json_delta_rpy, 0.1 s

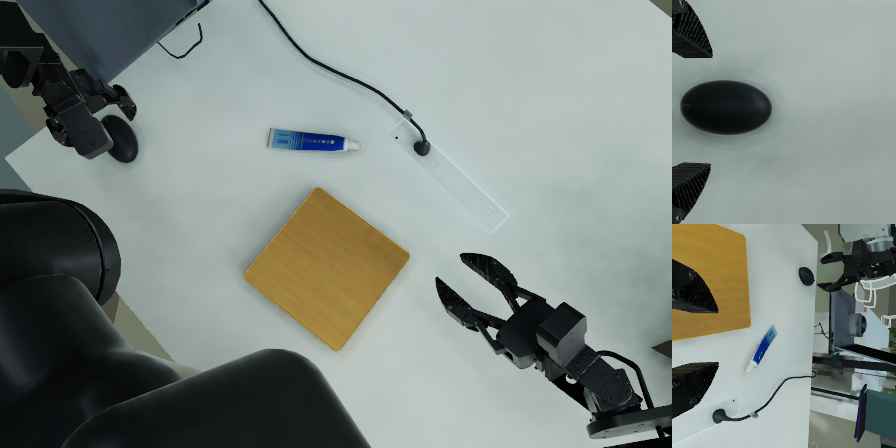R 353 26 213, -3 90 -43, 100 6 6, 45. L 81 644 68, 0 8 -100, -99 14 1, 90. Camera 142 43 957, 16 20 -97, 77 -64 0

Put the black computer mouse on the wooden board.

{"right": {"position": {"x": 0.2, "y": 0.3, "z": 0.2}}, "left": {"position": {"x": 1.2, "y": -0.1, "z": -1.2}}}
